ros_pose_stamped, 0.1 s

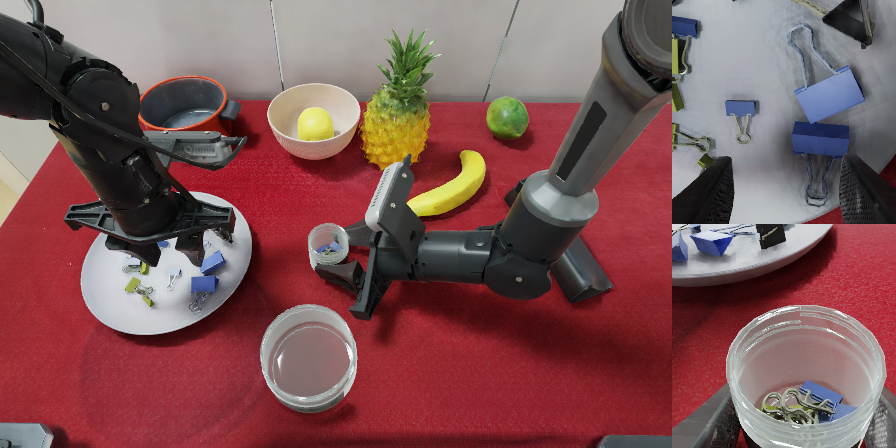R 266 -8 26, 30 85 -44, 94 -34 -1, 51. L 230 174 77, 2 3 -100, 1 -100 -2, 45. Camera -2 -22 458, 59 2 -81, 2 -100 -1
right_pose: {position: {x: 0.2656, y: -0.0078, z: 0.0258}, orientation: {x: -0.694, y: -0.486, z: -0.431, w: 0.309}}
right_gripper: {position: 0.0509}
left_pose: {position: {x: 0.2300, y: 0.1742, z: 0.0775}, orientation: {x: -1.000, y: -0.005, z: -0.011, w: 0.012}}
left_gripper: {position: 0.0450}

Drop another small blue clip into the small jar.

right_pose: {position: {x: 0.2654, y: -0.0078, z: 0.0258}, orientation: {x: -0.694, y: -0.487, z: -0.432, w: 0.309}}
right_gripper: {position: 0.0469}
left_pose: {position: {x: 0.2330, y: 0.1884, z: 0.0786}, orientation: {x: -1.000, y: -0.001, z: 0.003, w: 0.010}}
left_gripper: {position: 0.0452}
